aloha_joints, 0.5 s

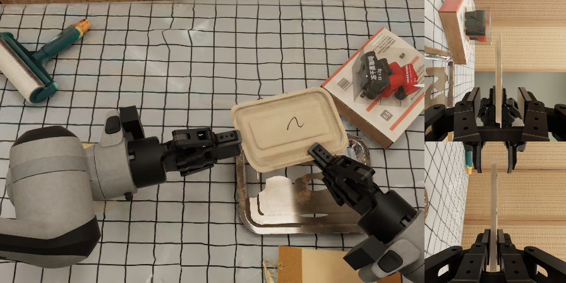R joints -8 17 -3 -163 127 89 46, 434 -130 143, 74 68 -1, 1 0 100, 7. L joints 42 35 -40 -141 -92 112 34, 452 12 143, 23 -97 0, 2 0 100, 40. Camera 184 37 786, 39 0 -92, 1 -100 0
[0.730, 0.607, -0.695, -2.455, -1.601, 1.960, 0.597, 0.47, -0.135, 0.304, -0.056, -2.846, 2.209, 1.561, 0.794, 0.08]

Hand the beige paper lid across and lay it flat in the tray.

[0.702, 0.619, -0.710, -2.437, -1.641, 1.980, 0.615, 0.47, -0.139, 0.303, -0.056, -2.851, 2.205, 1.559, 0.789, 0.00]
